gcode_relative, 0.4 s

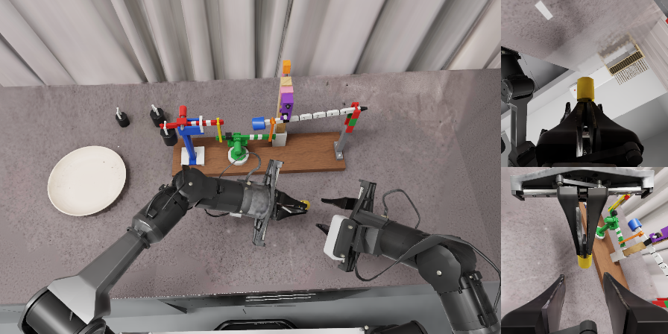R 220 -137 215, 54 58 -61, 83 -25 50, 42. L 235 -91 214, -2 -91 -41, 83 -24 50, 4. Camera 2 9 852, 45 -1 -89, -3 -100 0

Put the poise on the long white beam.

T1 G91 G1 X10.7 Y13.1 Z-9.8 A-0.1 B-0.2 C-0.4 S42.6
T2 G91 G1 X0.0 Y0.0 Z0.0 A0.0 B0.0 C0.0 S0.0
